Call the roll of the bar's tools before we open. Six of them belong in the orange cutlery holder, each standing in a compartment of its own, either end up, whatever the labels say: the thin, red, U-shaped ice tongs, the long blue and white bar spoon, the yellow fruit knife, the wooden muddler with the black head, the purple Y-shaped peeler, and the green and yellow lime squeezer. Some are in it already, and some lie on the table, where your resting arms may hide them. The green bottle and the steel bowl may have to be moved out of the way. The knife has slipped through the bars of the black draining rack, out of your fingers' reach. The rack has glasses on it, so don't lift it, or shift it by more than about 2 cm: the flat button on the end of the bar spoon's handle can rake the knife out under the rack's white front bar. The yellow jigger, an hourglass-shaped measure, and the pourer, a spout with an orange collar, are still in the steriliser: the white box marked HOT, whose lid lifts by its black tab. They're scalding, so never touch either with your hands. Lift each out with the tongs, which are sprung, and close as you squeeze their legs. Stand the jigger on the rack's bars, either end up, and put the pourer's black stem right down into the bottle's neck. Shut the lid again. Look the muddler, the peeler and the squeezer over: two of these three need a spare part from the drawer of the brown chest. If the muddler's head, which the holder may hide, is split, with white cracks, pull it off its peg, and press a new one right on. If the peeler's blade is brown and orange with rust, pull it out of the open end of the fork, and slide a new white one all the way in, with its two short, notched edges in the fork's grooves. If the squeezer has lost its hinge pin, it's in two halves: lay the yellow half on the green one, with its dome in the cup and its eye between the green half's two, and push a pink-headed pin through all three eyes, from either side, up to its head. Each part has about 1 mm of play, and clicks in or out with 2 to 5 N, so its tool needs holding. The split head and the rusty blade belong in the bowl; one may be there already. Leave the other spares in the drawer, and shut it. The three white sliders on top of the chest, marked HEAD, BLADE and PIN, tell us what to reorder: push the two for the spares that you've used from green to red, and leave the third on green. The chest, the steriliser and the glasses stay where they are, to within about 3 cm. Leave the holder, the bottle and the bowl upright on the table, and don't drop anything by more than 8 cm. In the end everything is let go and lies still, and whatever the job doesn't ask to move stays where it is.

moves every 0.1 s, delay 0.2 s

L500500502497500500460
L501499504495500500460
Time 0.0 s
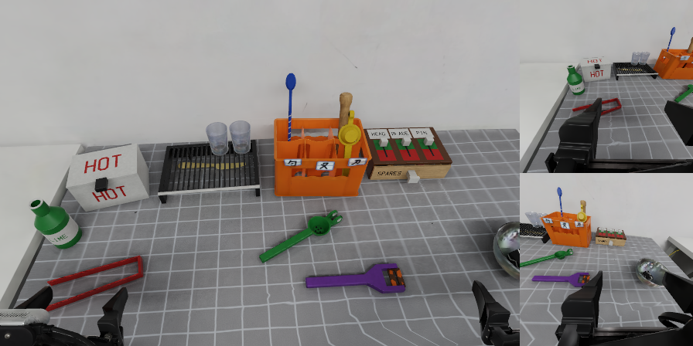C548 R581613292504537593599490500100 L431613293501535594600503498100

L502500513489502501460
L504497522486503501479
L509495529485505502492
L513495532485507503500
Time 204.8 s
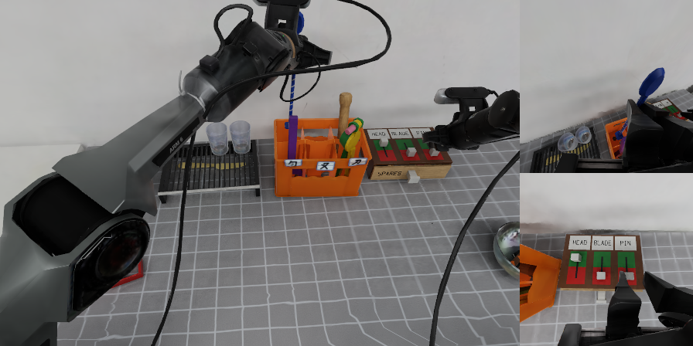C548 R593628379499581558600501501034 L511570385530541586594503466006

L503463476513509515495
L504478476511509517495
L505494478509510520495
L505504479507510521495
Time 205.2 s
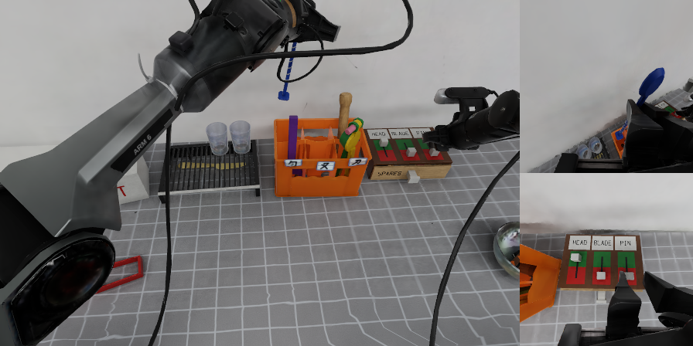C548 R593628379499581558600501501034 L512553377534531589589521458006

L506510481505510522495
L506514482504509522495
L506518482504509522495
L505522482502508522495
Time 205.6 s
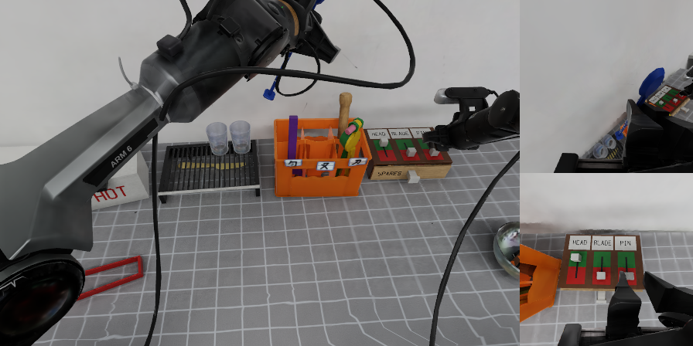C548 R593628379499581558600501501034 L513555370537534587576544451006

L503526483502508522495
L502527484501508522495
L501528483501509522495
L500528482501510522495
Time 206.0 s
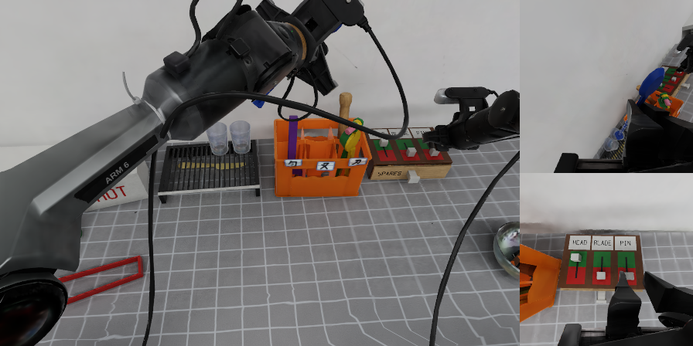C548 R593628379499581558600501501034 L515562364537541584557561445006

L498528481502510522495
L497528481502510522495
L497528481501510522495
L497528481501511521495
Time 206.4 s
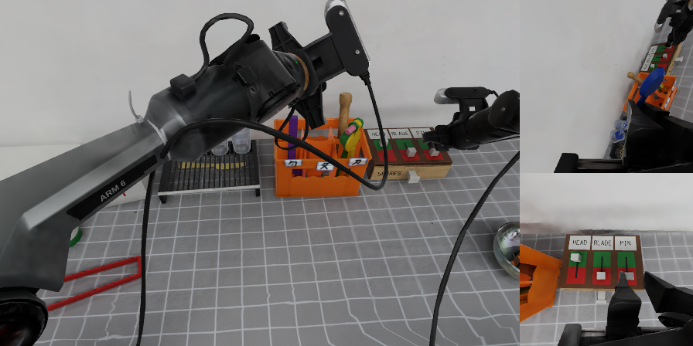C548 R593628379499581558600501501034 L515571358535549580534573441006

L495528480501512521495
L494527479501512521495
L494527479501512521495
L494526479501512521495
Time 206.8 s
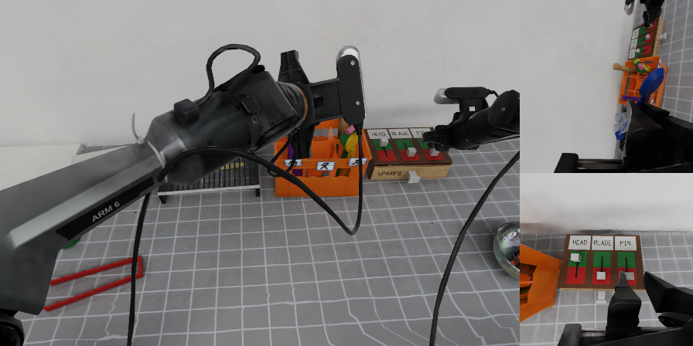C548 R593628379499581558600501501034 L514581352533556576509578438006

L492527479501513521495
L490527479501513520495
L488527478501513520495
L488527478500514520495
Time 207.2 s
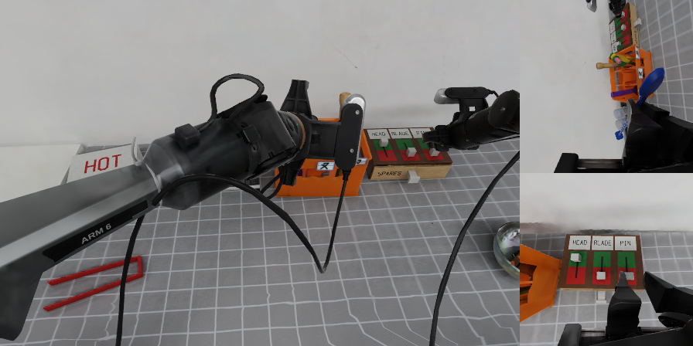C548 R593628379499581558600501501034 L512589345530563572482578440006

L488528479500514520495
L488529479499514519495
L487531479498514519495
L487532479498514520495
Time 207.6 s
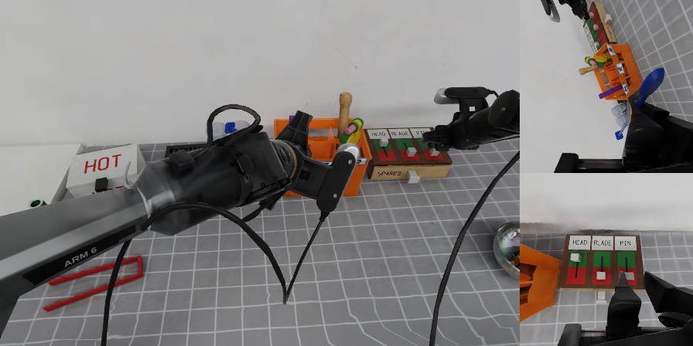C548 R593628379499581558600501501034 L508598338527569567456571445006

L487535479497513520495
L487537479496512520495
L485539481495512520495
L485542482495512521495
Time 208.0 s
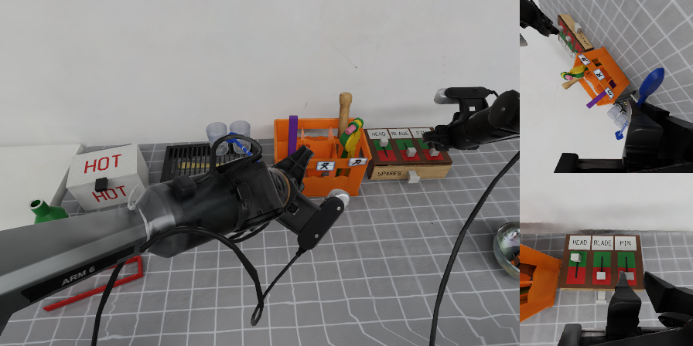C548 R593628379499581558600501501034 L504608332522575562434558452006

L485546484494511522495
L485549484493510522495
L487537489495507516495
L484536488494507516495
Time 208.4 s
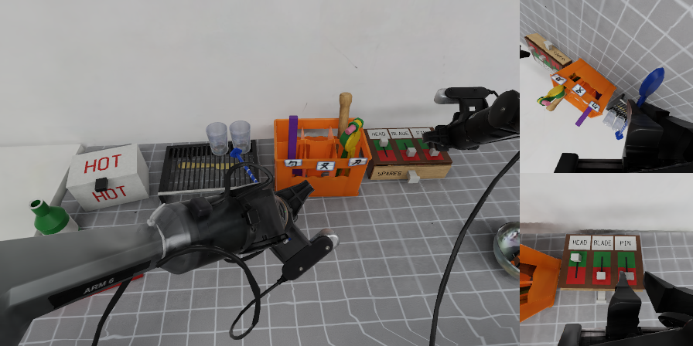C548 R593628379499581558600501501034 L501620326513582556418541460006

L482538487493508517495
L484532489494507515495
L483533487493507516495
L482531486493506515495
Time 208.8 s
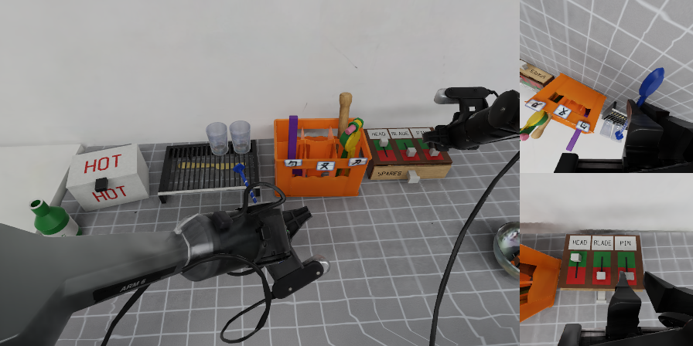C548 R593628379499581558600501501034 L497630323505586550410526465006

L482530486493506515495
L484528488494505512495
L487525490495503509495
L490522492496502507495
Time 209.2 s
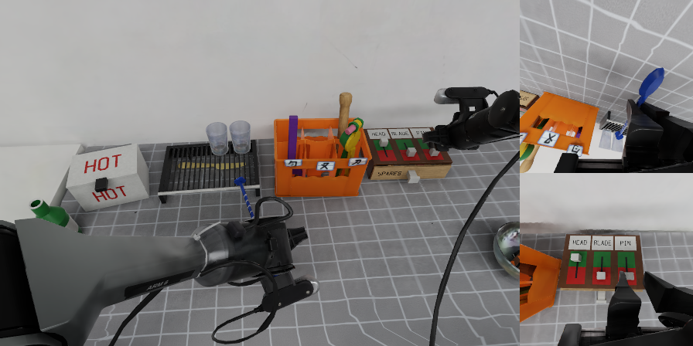C548 R593628379499581558600501501034 L494638320497589545405511471006

L492519493497502506495
L493514495498502504495
L494513496498501503495
L495513496498501503495
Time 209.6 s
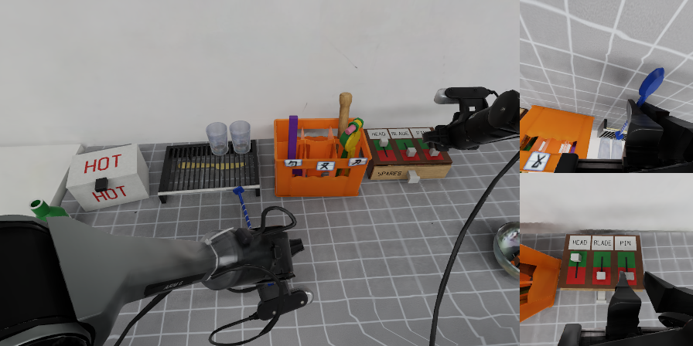C548 R593628379499581558600501501034 L491644318492590542404505473006

L496515497
L495515497
L495513497
L495510497
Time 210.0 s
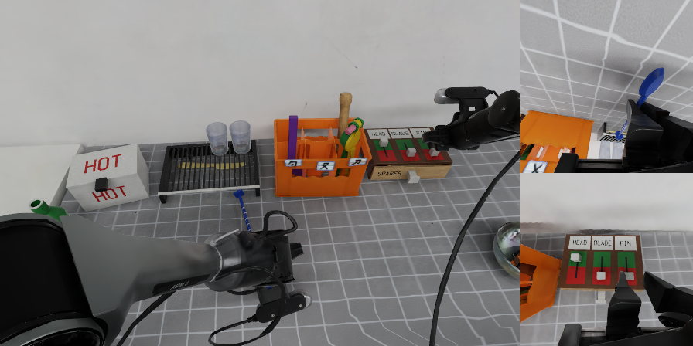C548 R593628379499581558600501501034 L491646318492590542404503474006

L495507497
L495506497
L495506497
L496505497
